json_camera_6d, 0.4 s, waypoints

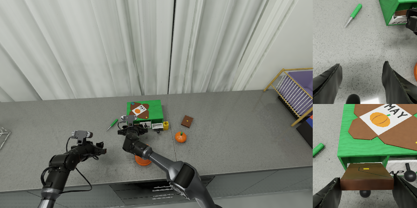R -129 127 880, -10 -19 98, 99 -5 9, 58. L -283 194 744, 13 -4 99, 99 5 -13, 45. Camera 854, 0 -66 -75
{"right": {"position": [-0.129, 0.127, 0.880], "rotation": [-0.033, -0.981, -0.192, 0.994, -0.052, 0.094], "gripper": 0.058}, "left": {"position": [-0.283, 0.194, 0.744], "rotation": [0.048, -0.998, -0.052, 0.990, 0.054, -0.130], "gripper": 0.045}}

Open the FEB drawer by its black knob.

{"right": {"position": [-0.129, 0.126, 0.870], "rotation": [-0.028, -0.980, -0.196, 0.994, -0.048, 0.098], "gripper": 0.048}, "left": {"position": [-0.283, 0.194, 0.744], "rotation": [0.048, -0.998, -0.051, 0.990, 0.054, -0.130], "gripper": 0.038}}
